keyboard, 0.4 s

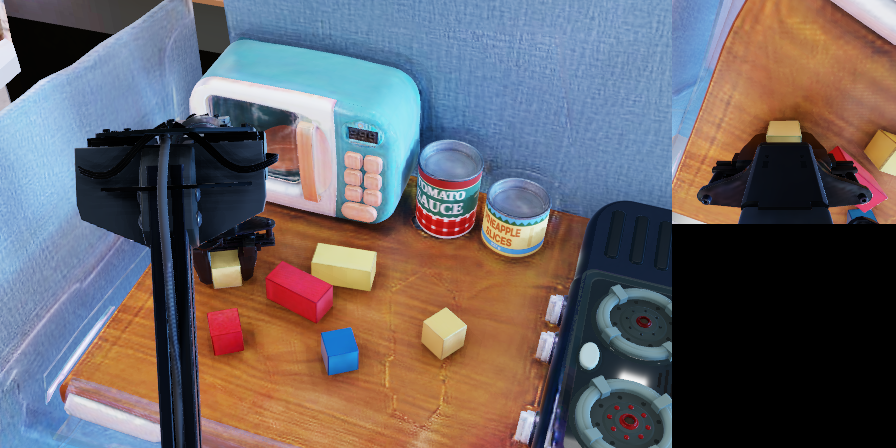R -111 652 622, -1 100 -1, 99 1 15, 29. Camera 672, 0 69 72, 100 0 0

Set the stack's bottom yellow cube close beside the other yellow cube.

> d3 r24 x29
